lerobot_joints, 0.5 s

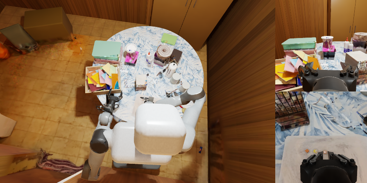R joints 12 60 -92 115 131 28 71, 369 -85 15, 41 -7 -91, -18 -98 0, 18. L joints 98 -73 -35 -130 -12 17 2, 415 211 203, 95 -16 -25, -17 -99 0, 89. Camera -13 34 1338, 34 0 -94, 4 -100 2
{"right_j1.pos": 12.2, "right_j2.pos": 60.2, "right_j3.pos": -91.8, "right_j4.pos": 114.5, "right_j5.pos": 131.2, "right_j6.pos": 27.9, "right_j7.pos": 70.7, "right_grip.pos": 20, "left_j1.pos": 98.5, "left_j2.pos": -73.3, "left_j3.pos": -34.6, "left_j4.pos": -129.6, "left_j5.pos": -11.9, "left_j6.pos": 16.6, "left_j7.pos": 2.3, "left_grip.pos": 100}

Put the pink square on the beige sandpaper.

{"right_j1.pos": 14.1, "right_j2.pos": 59.6, "right_j3.pos": -91.2, "right_j4.pos": 116.4, "right_j5.pos": 132.2, "right_j6.pos": 27.6, "right_j7.pos": 72.0, "right_grip.pos": 20, "left_j1.pos": 98.5, "left_j2.pos": -73.3, "left_j3.pos": -34.6, "left_j4.pos": -129.6, "left_j5.pos": -11.9, "left_j6.pos": 16.6, "left_j7.pos": 2.3, "left_grip.pos": 100}
